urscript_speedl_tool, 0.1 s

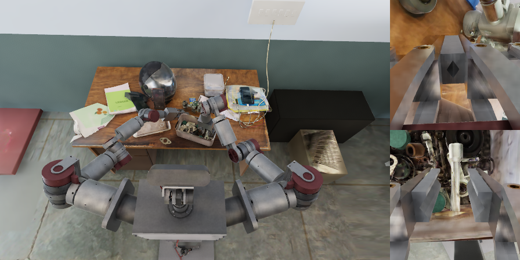R 88 1154 642, 7 98 17, 92 0 -40, 27. L -36 1211 811, 66 62 42, 55 -78 29, 0. Camera 1234, 1 87 50, 100 -2 0

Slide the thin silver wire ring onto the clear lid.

speedl(in_tool([0.000, 0.000, 0.000, 0.00, 0.00, 0.00]), a=5) # right
rq_move(172) # right
speedl(in_tool([0.009, -0.008, -0.005, 0.00, 0.00, 0.00]), a=5) # left
rq_move(255) # left
